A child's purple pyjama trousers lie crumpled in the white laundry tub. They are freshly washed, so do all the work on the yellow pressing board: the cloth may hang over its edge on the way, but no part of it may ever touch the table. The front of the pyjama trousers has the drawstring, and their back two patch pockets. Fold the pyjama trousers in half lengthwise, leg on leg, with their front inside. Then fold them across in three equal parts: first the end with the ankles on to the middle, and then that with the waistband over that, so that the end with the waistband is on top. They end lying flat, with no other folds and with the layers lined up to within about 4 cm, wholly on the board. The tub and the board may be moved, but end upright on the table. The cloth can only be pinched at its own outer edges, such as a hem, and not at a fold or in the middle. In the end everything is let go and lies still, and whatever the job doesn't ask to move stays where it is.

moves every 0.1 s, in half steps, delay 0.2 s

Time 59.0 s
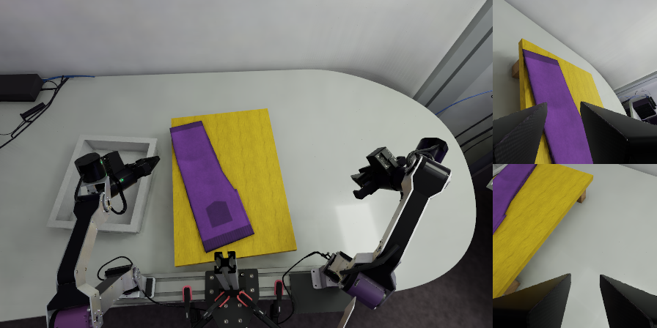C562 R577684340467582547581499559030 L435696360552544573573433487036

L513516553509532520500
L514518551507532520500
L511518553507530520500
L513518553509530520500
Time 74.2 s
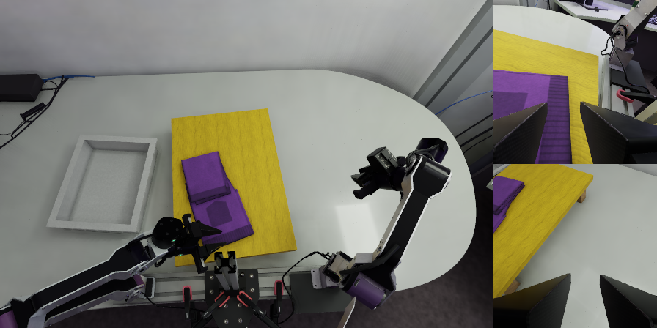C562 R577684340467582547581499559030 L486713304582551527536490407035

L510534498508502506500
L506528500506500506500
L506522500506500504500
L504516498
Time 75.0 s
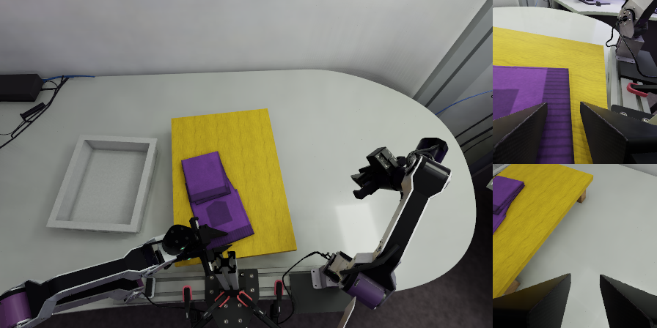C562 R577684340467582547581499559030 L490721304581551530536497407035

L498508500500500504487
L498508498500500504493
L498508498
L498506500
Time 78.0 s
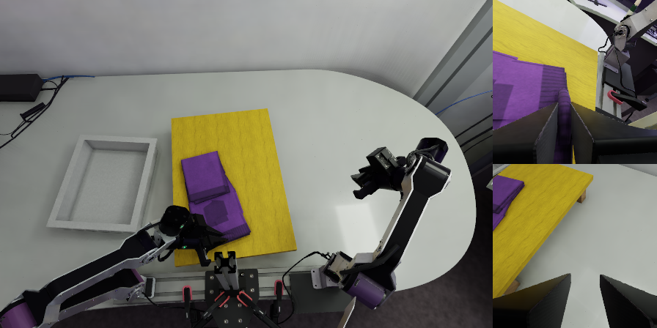C562 R577684340467582547581499559030 L488715305583555512536465414012

L499404554471500477490
L497408558471500477490
L488408578471500479490
L481406595473500481490
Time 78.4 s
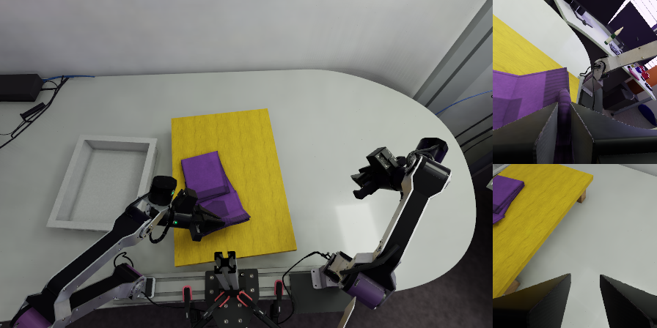C562 R577684340467582547581499559030 L486699312589546500531440427012

L481422597489500485490
L484440589502500490490
L486450581506500494490
L493460560508500494490
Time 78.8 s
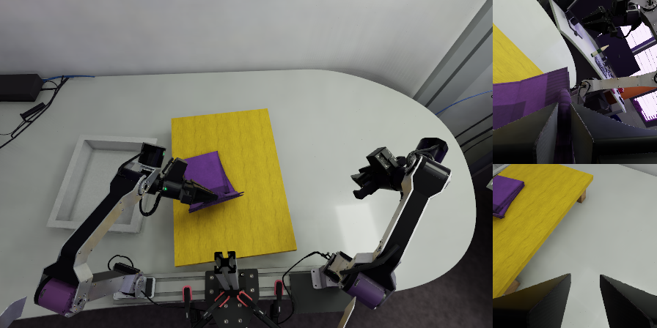C562 R577684340467582547581499559030 L482687327592538493527425440012

L491468562508502492490
L485472569508504492490
L480474585508500494490
L489478564508500494490
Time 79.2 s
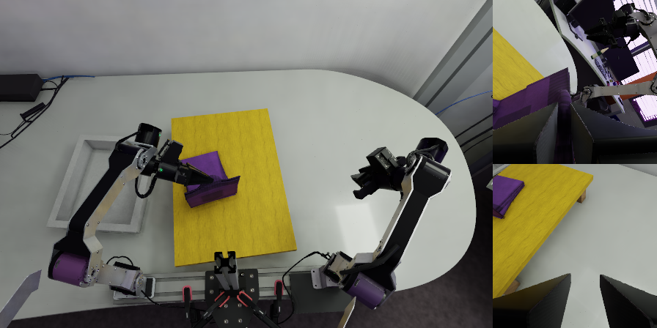C562 R577684340467582547581499559030 L478683337592538492526425440012

L491484562508500492490
L487492569510502493490
L480498585510500495490
L487496563508500494490
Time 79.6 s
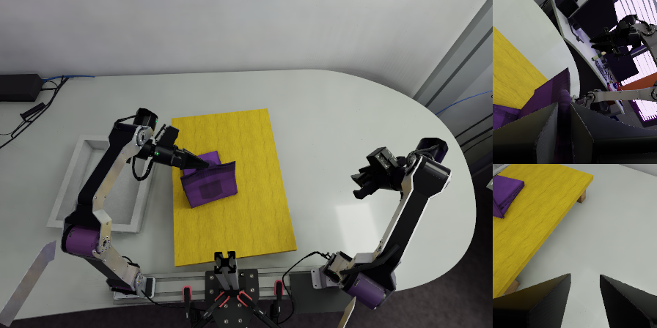C562 R577684340467582547581499559030 L475683348592538492526424440012

L489506560508500494490
L487514563510500495490
L482522575510498495490
L489514556508498494490
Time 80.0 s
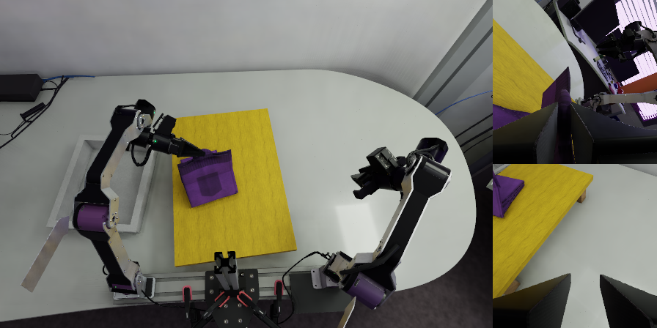C562 R577684340467582547581499559030 L471686359592538491526424440012

L490522550508500494490
L490532550510500495490
L487544557510498495490
L492530544510500495490
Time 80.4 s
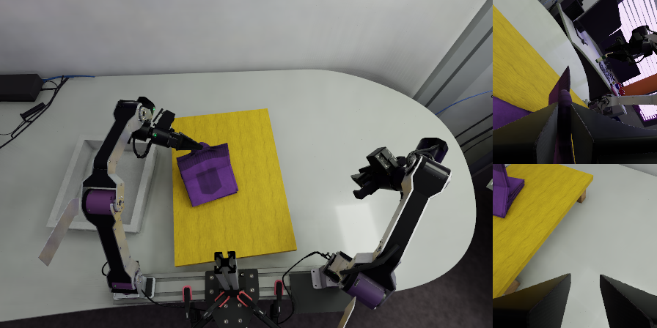C562 R577684340467582547581499559030 L469693367592538491525424440012

L496534534512500495514
L497546530512500495500
L497532524512500497496
L499512516506498496513
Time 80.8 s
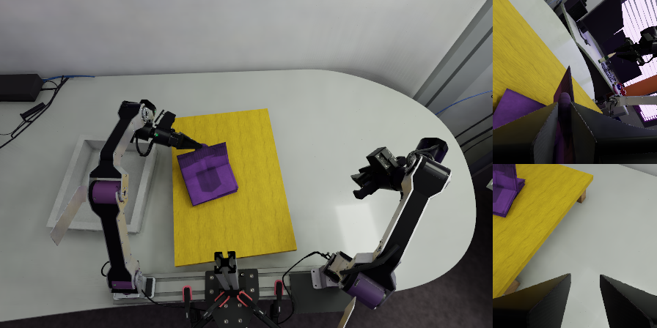C562 R577684340467582547581499559030 L467703373592537491525424440018

L503492512510500496518
L503484512512500497514
L503484512512500495500
L503484512512500495500
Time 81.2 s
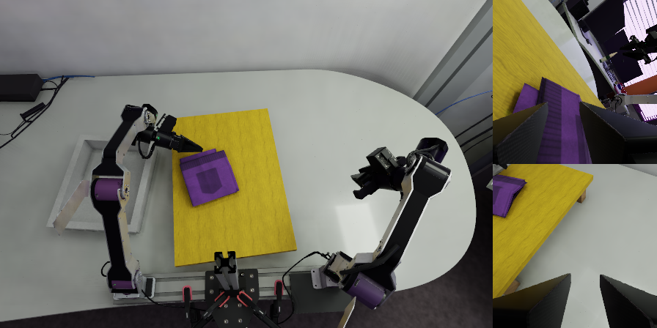C562 R577684340467582547581499559030 L466708374592537491525423441035

L503484512512500497500
L502488510510500496500
L502490506506500498500
L500494504
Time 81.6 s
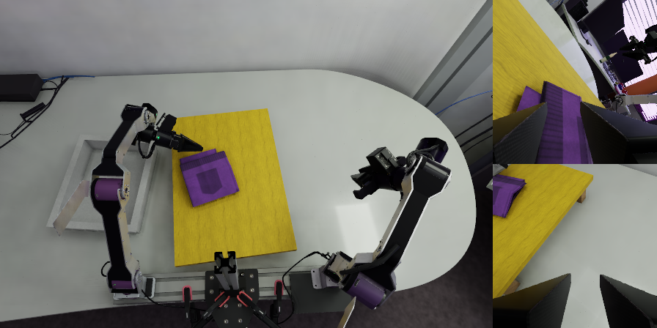C562 R577684340467582547581499559030 L466707375593537492524424439036

L494492504502498500500
L488490503
L466476508500492500500
L447466513500488500500
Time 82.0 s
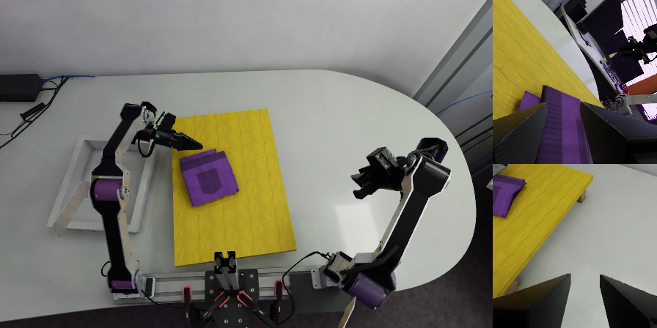C562 R577684340467582547581499559030 L466706375593536493524426438036

L432450507502480500500
L426442494502476500500
L419428478502468500500
L413424470500464500500
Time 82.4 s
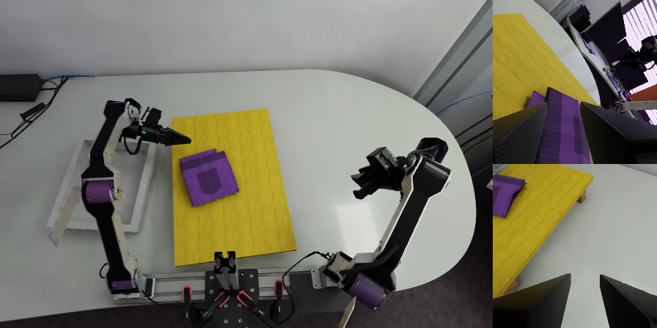C562 R577684340467582547581499559030 L456699377593536502530426439036

L445448475502478500500
L481476487502492500500
L502502496
L502506498
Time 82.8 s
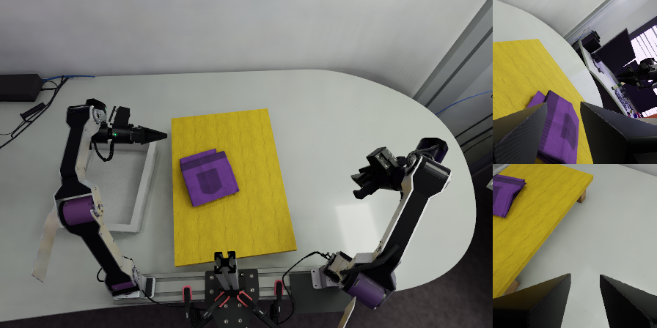C562 R577684340467582547581499559030 L442687374591536520541427445036

L502504500
L502504500
L502504500
hold
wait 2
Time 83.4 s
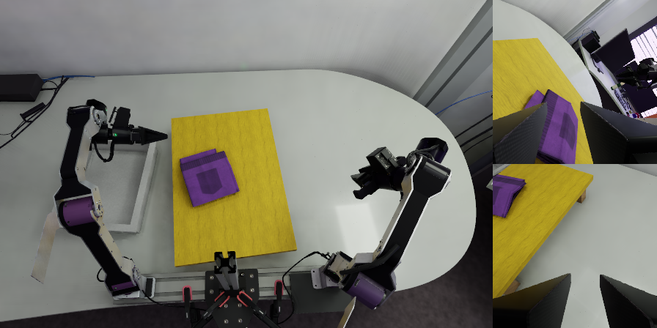C562 R577684340467582547581499559030 L443687373591536519541427445036

hold
hold
hold
hold
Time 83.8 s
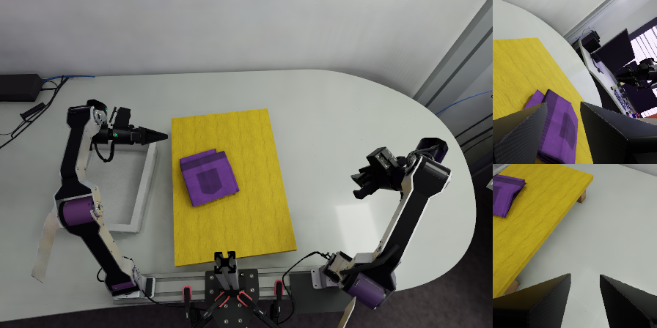C562 R577684340467582547581499559030 L443687373591536519541427446036

hold
hold
hold
hold
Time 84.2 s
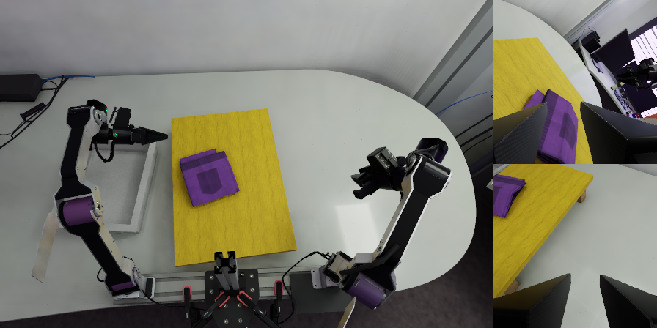C562 R577684340467582547581499559030 L443687373591536519541427446036

hold
hold
hold
hold
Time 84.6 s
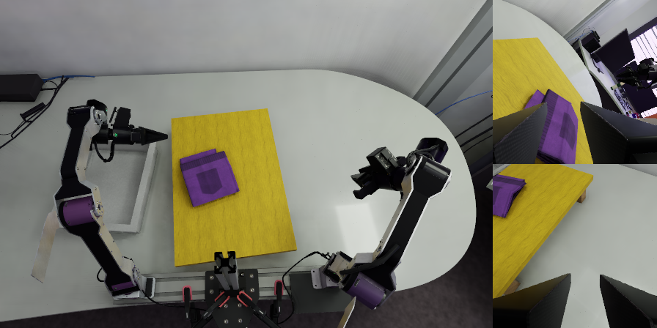C562 R577684340467582547581499559030 L443687373591536519541427446036

done
